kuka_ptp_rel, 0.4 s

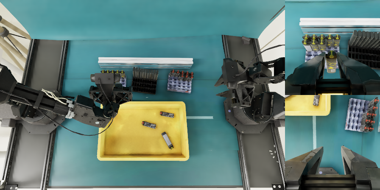R joints -17 -46 45 8 66 -19, 40 -257 213, 1 42 -91, 100 0 2, 31. L joints -13 5 27 54 80 -124, 90 129 157, 81 -3 -59, -2 -100 3, 19. Camera -158 24 806, 29 -1 -96, 0 -100 1

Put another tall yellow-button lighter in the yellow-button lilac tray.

R: GRIP(32.0)
L: PTP_REL {A1 3.90, A2 6.30, A3 3.90, A4 13.38, A5 0.06, A6 -9.72}
L: GRIP(4.0)
